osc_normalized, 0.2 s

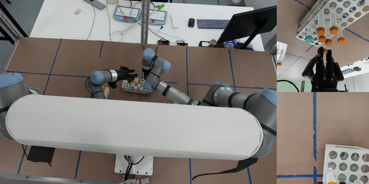R 556 -42 129, -1 2 -100, -100 1 1, 29. L 505 45 273, 47 -69 -54, 83 56 0, 36. Camera -151 -27 1394, 42 3 -91, 7 -100 0

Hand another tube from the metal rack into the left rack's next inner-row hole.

[-0.001, 0.000, -0.003, 0.000, 0.000, 0.000, 0.40, 0.000, 0.000, 0.000, 0.000, 0.000, 0.000, 0.18]
